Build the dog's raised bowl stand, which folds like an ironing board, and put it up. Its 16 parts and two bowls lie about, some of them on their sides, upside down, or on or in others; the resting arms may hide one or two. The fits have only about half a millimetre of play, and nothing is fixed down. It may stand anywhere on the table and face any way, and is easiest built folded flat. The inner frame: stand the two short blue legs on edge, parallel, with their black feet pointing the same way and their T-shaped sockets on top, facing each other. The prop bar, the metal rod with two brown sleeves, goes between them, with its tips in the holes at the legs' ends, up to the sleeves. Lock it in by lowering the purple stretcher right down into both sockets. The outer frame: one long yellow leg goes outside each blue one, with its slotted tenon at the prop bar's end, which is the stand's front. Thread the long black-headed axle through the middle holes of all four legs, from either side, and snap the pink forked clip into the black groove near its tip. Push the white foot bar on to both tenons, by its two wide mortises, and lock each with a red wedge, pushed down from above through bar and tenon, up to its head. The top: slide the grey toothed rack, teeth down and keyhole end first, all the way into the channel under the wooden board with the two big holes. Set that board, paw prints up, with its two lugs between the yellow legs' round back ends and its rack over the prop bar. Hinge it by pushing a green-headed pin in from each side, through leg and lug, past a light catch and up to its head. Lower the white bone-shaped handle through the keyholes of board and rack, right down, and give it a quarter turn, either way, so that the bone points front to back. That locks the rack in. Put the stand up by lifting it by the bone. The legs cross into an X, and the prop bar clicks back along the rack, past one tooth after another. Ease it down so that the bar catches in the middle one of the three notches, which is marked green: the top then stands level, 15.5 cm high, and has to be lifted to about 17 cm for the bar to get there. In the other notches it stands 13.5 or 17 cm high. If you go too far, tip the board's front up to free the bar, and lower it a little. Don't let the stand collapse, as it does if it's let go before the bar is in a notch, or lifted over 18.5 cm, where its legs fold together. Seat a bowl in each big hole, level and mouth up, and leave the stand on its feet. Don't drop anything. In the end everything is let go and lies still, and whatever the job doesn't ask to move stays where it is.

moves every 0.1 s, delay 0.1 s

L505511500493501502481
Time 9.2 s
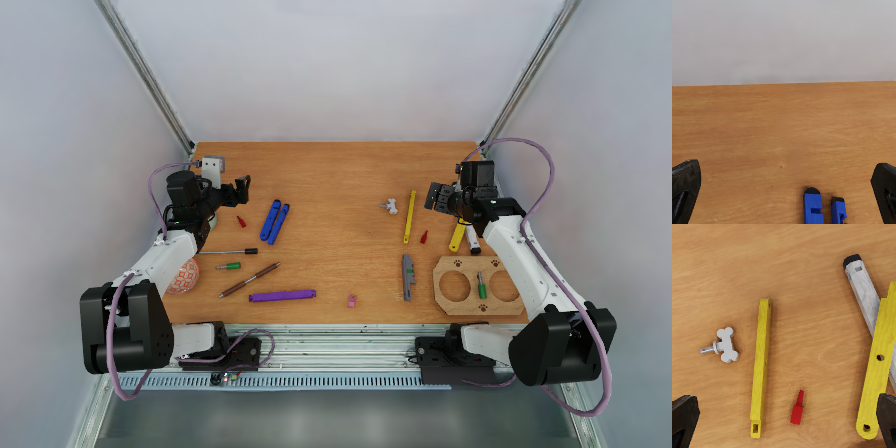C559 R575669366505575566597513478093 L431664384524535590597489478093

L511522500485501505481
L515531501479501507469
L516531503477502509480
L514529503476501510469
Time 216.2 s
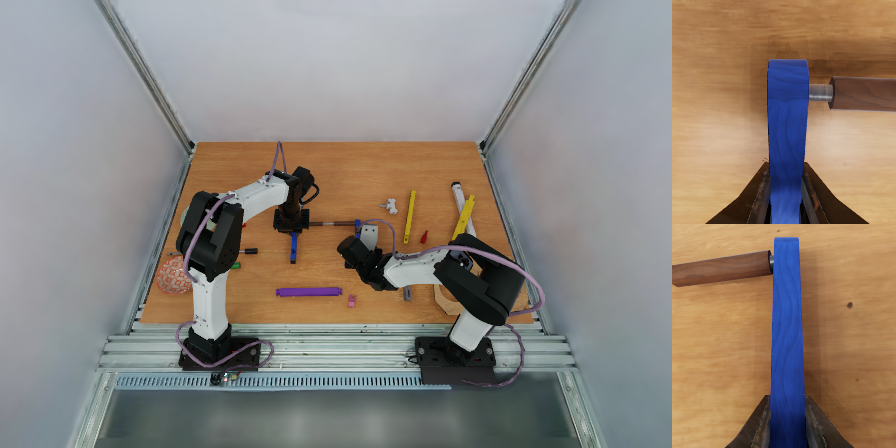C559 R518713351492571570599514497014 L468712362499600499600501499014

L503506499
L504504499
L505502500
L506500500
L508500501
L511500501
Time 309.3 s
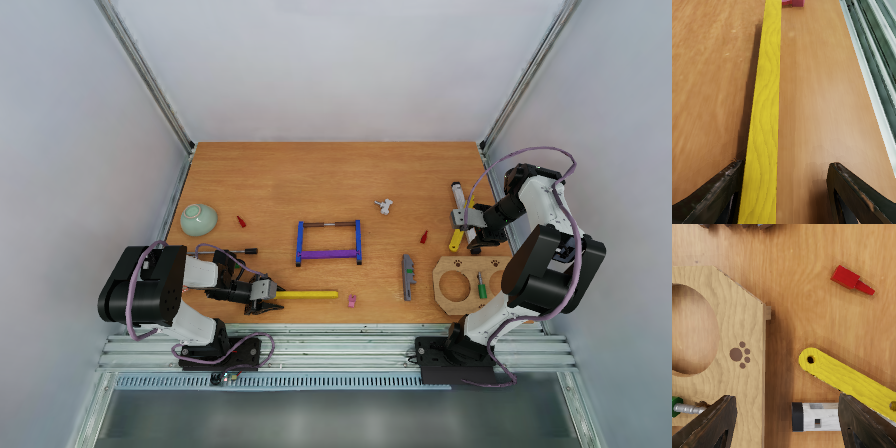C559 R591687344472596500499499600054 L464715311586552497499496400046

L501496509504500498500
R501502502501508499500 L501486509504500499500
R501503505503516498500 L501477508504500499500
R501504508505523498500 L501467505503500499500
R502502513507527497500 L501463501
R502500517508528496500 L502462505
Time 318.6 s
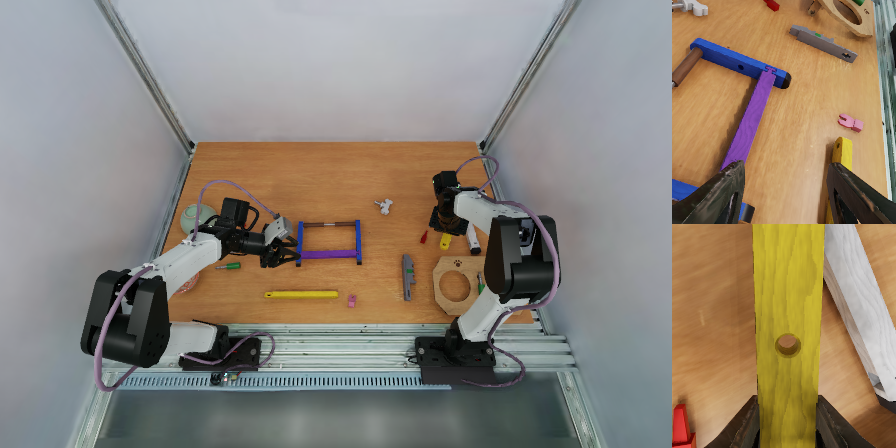C559 R588707363532593520587479456026 L478686337585552508526473407046

R456477510510496519490 L514498516491481500500
R452476510510496520490 L515498516490480500500
R450477510510496521490 L516496519490478500500
R454478509509496519490 L514495518492481500500
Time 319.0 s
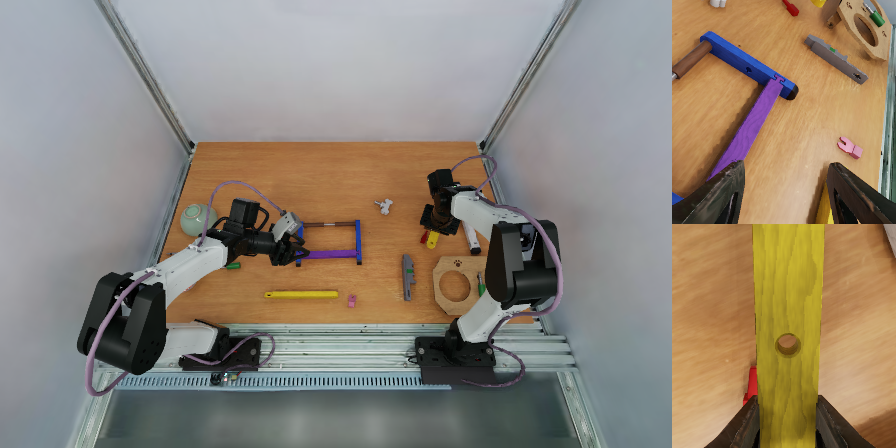C559 R578705363518595524591493458026 L482686338583554513538463415046

R450477510510495521490 L516494518492480500500
R448477510511495522490 L515494520491478500500
R454477511511496520490 L514493520493480500500
R450477511511495522490 L517491521493479499500
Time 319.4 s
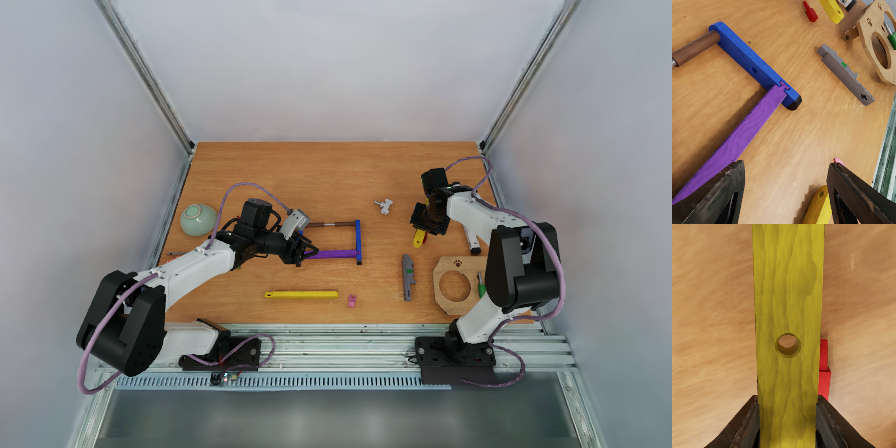C559 R564703364499596528592512462026 L488687339579558518551452429046

R448479509511495523490 L518489525493478499500
R453481507510495521490 L518488525495480498500
R448480506510495522490 L520488526494479498500
R445477508511494524490 L519489527493477498500
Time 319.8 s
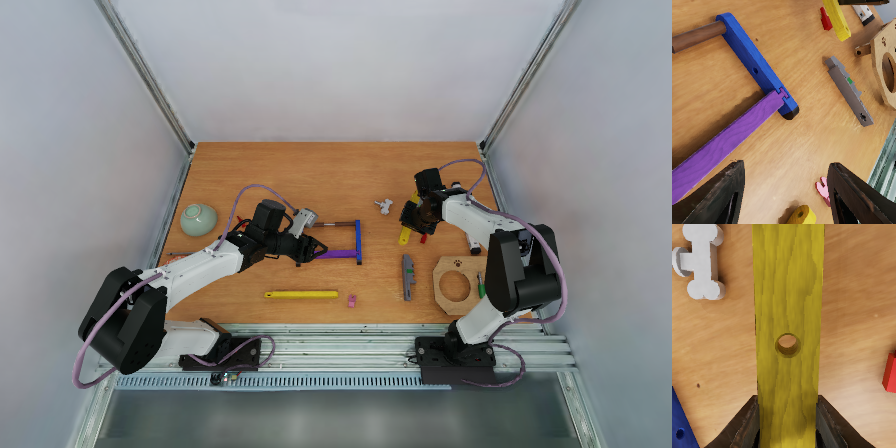C559 R555702365485594530590526465026 L492687340576562522561446441046

R451477508511495522490 L518488525494480498500
R448475508511494523490 L520487526494479498500
R446473508511494525490 L520488525492477498500
R451473509511495522490 L518490523493480499500
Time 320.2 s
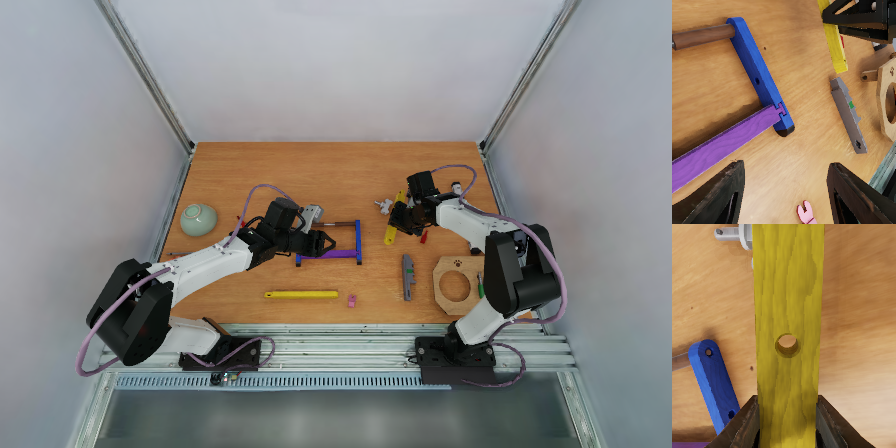C559 R541701365467588533585544470026 L498686343571565528570441459046

R448473508511494523490 L517492521492479499500
R450474507511494523490 L514493521492479499500
R451476507511494523490 L515494519492480499500
R462478506509495518490 L511493517496485499500
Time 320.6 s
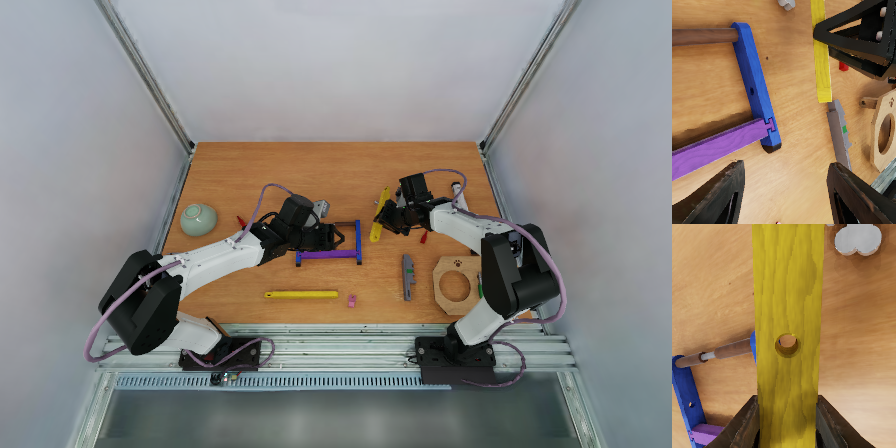C559 R530699366451580536577558475026 L504686345567568531575438477046

R466479506508495516490 L506494516499489500500
R469481506508495515490 L502494514502492500500
R469484504507495514490 L502493514503494500500
R471487502506495513490 L503492513504495499500
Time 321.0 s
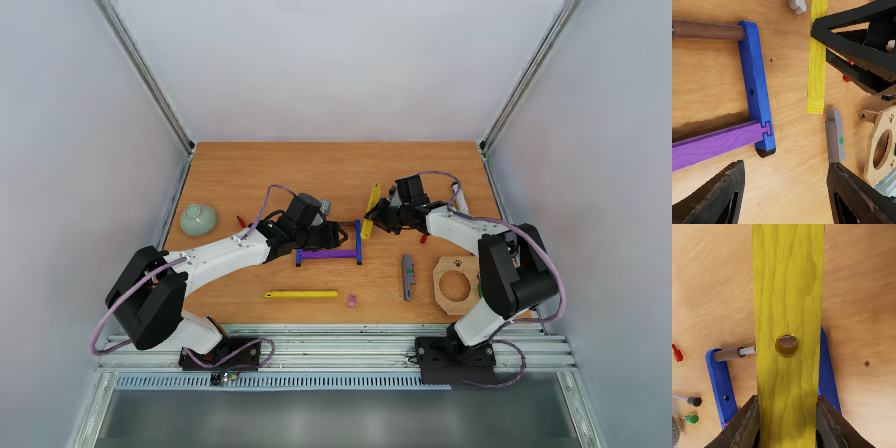C559 R525696367444573539572566478026 L504686345564570532576437484046

R474487502506495511490 L504492513504496499500
R476486502506496511490 L504492511504497499500
R477486502506496510490 L504493509503498499500
R477487501505495510490 L503495505
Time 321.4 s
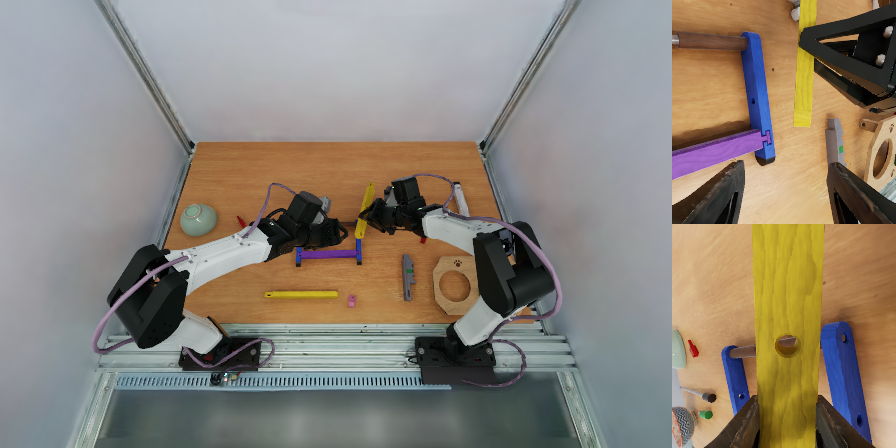C559 R520696368439569539567571480026 L505685348563570535577438486046

R478487501505495510490 L502497503
R481487500505495508490 L501498501
R484487500505496507490
R486487499505496506490
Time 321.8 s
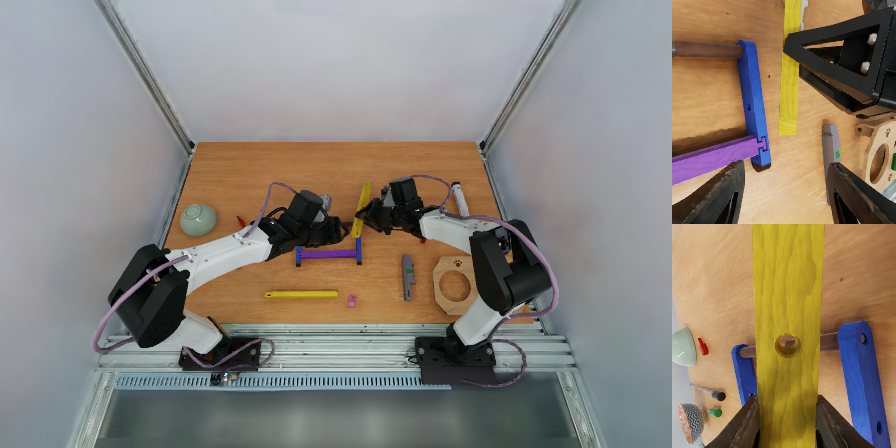C559 R518696368436566539565574481026 L505684349563568536576437485046

R488488499505496506490
R488489499505496505490
R488489499504496505490
R489489500504497504490
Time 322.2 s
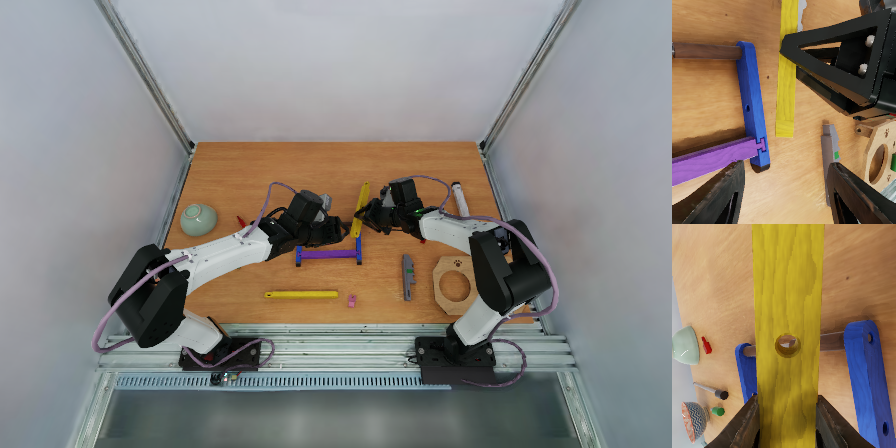C559 R517695368435565539564575482026 L505684349563568536576437485046

R492491500503498503490
R497493501502499502490
R499496501
R501497501
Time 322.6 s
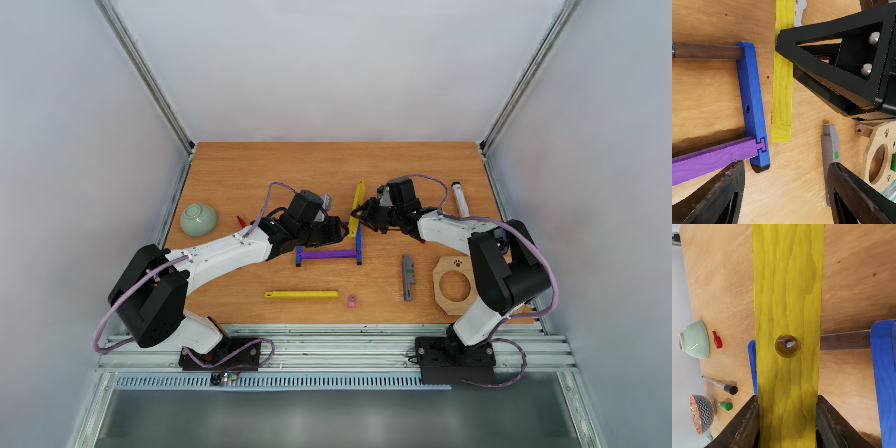C559 R514693368432562539562577486026 L505684349563568536576437485046

R502498501
R502498500
R502498500
R502498501
R501498501
R501499500
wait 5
L506508504501501500500
L510514508502502501500
L512517509
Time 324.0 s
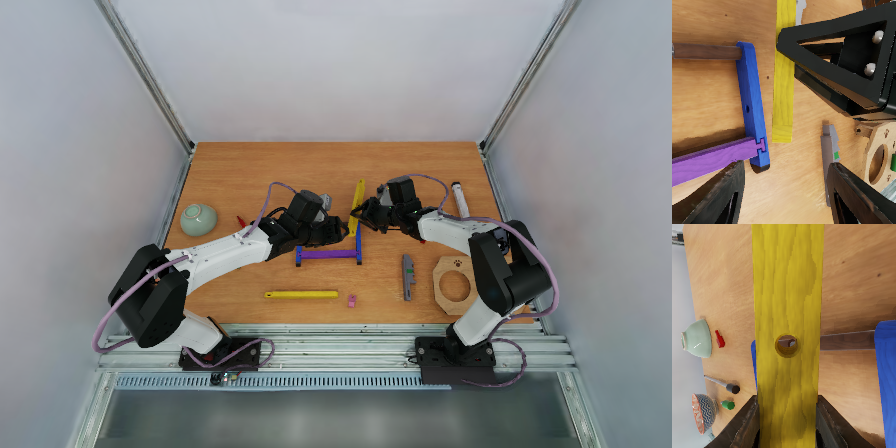C559 R514693368431561539561578486026 L506685349564568537576437485046

L513518509
L514511508502502500500
L514505509503502499500
L512502508504502499500
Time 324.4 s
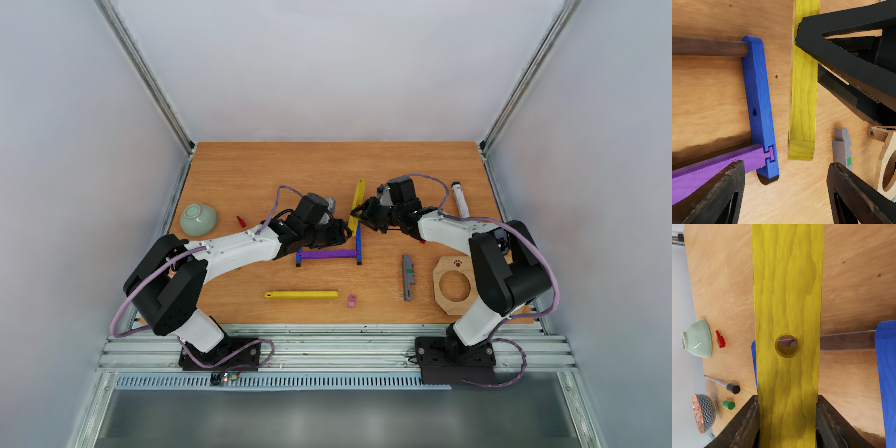C559 R514693368431561539561578486026 L508692350562570535577438486046

L512499509504502498500
L513498509504502498500
L514499509504502498500
L514500509503502499500
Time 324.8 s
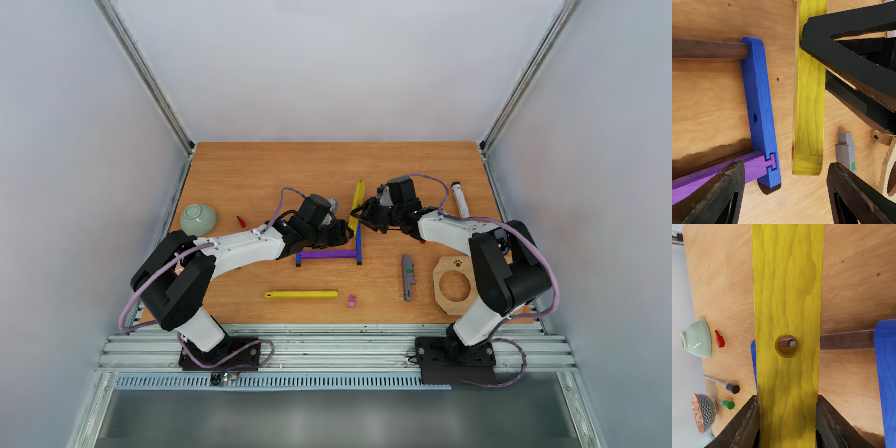C559 R514693368432562539562578486026 L509694352563570535577438485046

L514499508503502499500
L512496507503501499500
L509494506503501498500
L508494505503501498500
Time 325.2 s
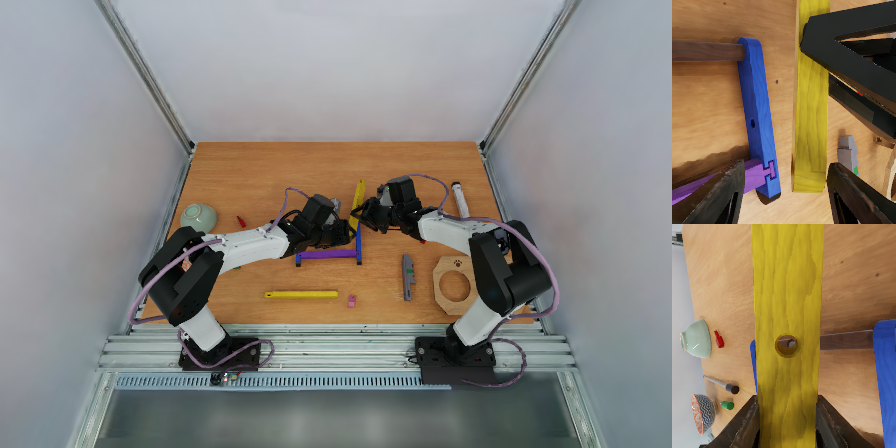C559 R514693368432562539562577486026 L511695352563570535577438485046

L507494505503501498500
L507495504503501499500
L506496504
L504497503
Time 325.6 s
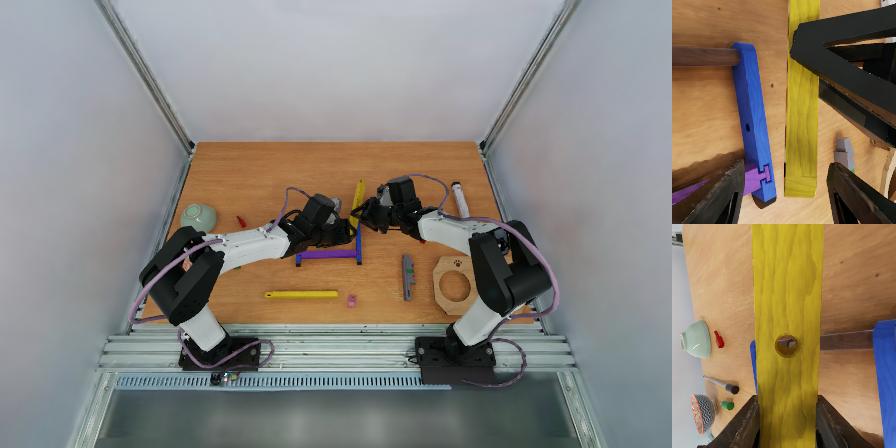C559 R514693368432562539562577486026 L512694353563569536577438484046

L502499501
hold
hold
hold
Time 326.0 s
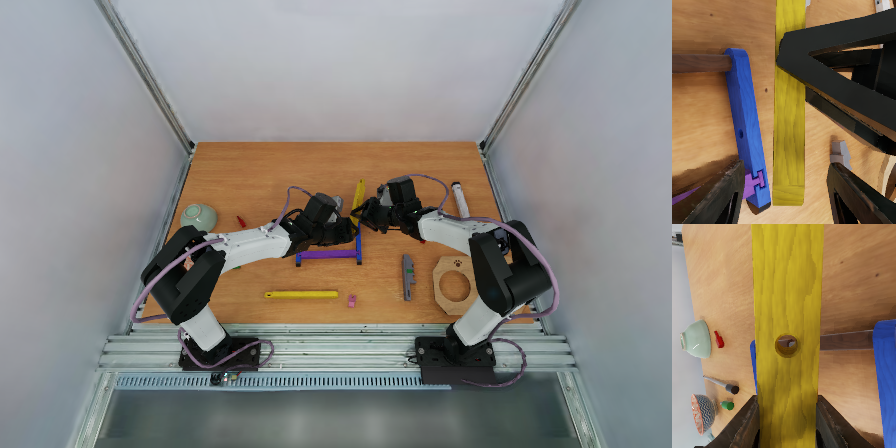C559 R514693368432562539562577486026 L513693354564568536576438483046

L500500500500500500460
L500500500499500500460
L500500500499500500470
L499501500499500500487
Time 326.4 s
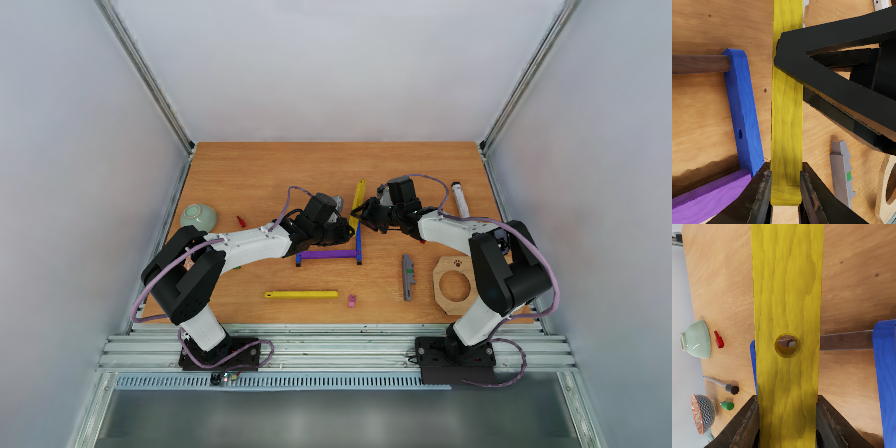C559 R514693368432562539562577486026 L513693354564568536576438482014

L499501500499500500487
L499500500499500500487
hold
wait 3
R500500500500500500531
